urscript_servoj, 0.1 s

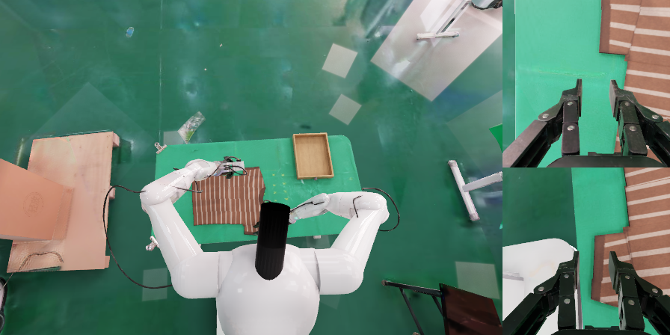R joints 92 -50 -116 84 -41 -28 7, 185 10 74, -17 69 -71, 96 -6 -29, 32. L joints -107 58 104 -69 96 35 -41, 529 120 98, 36 -33 -88, -93 -10 -34, 29. Camera 30 54 1437, 35 -2 -94, -3 -100 1
servoj([1.5970, -0.8806, -2.0175, 1.4623, -0.7237, -0.4884, 0.1194]) # right
rq_move(173) # right
servoj([-1.8668, 1.0171, 1.8087, -1.2113, 1.6775, 0.6066, -0.7210]) # left
rq_move(180) # left

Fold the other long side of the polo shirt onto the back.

servoj([1.4454, -0.8283, -1.9670, 1.4700, -0.7293, -0.3917, 0.0347]) # right
rq_move(170) # right
servoj([-1.7589, 1.1490, 1.7840, -1.0428, 1.6592, 0.5179, -0.6522]) # left
rq_move(179) # left
